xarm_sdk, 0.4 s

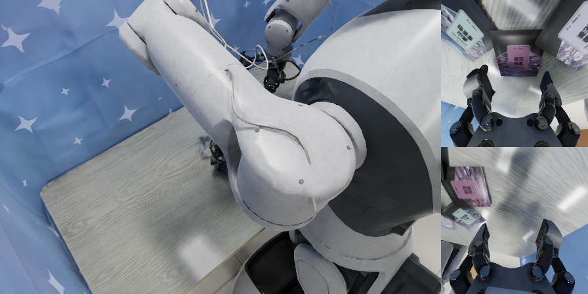R 393 -196 77, -1 0 -100, 51 -86 0, 92. L 277 78 30, 13 7 -99, -86 -49 -14, 88. Camera -101 425 833, 45 -37 -81, -63 -78 0
right.set_servo_cartesian([392.8, -195.8, 77.2, -180.0, 0.4, 30.4])
right.set_gripper_position(651)
left.set_servo_cartesian([277.0, 78.0, 29.8, -171.7, 0.1, -60.3])
left.set_gripper_position(620)

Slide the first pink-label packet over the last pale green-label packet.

right.set_servo_cartesian([392.7, -195.9, 77.1, -180.0, 0.4, 30.3])
right.set_gripper_position(647)
left.set_servo_cartesian([297.1, 45.3, 107.1, -174.7, -8.3, -60.6])
left.set_gripper_position(755)
